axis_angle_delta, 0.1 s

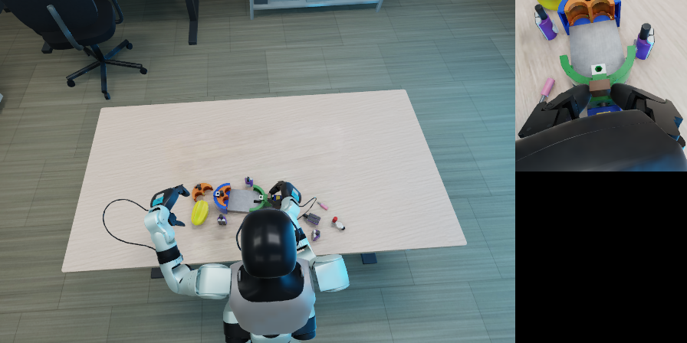R 328 -23 81, 15 70 -69, 95 -29 -8, 21, tips -11 68 125, -10 96 123, -47 42 56. L 261 270 174, -4 -49 -87, 100 -8 0, 90, tips 18 26 125, 20 133 131, 46 40 54. Camera -112 27 1105, 47 -1 -88, -5 -100 -2

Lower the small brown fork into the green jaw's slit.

right gripper: 3.0; thumb: 0.0 0.0 0.0; index: 0.0 0.0 0.0; middle: 0.0 0.0 0.0
left position: 0.0 0.0 0.0; rotation: -0.23 -0.87 0.44 0.1; gripper: 9.4; thumb: 0.0 0.1 0.0; index: 0.0 0.0 0.0
